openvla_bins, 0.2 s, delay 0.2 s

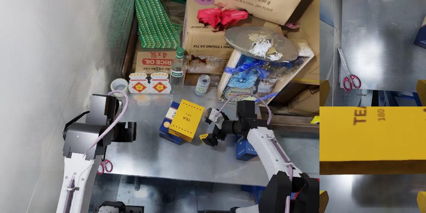R 203 90 789, -66 6 75, 43 -79 45, 94. L -154 79 632, -1 5 100, 100 4 1, 93. Camera 866, -1 -48 -88

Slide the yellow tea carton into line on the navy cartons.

128 128 128 128 128 128 255 128 128 128 128 127 128 254
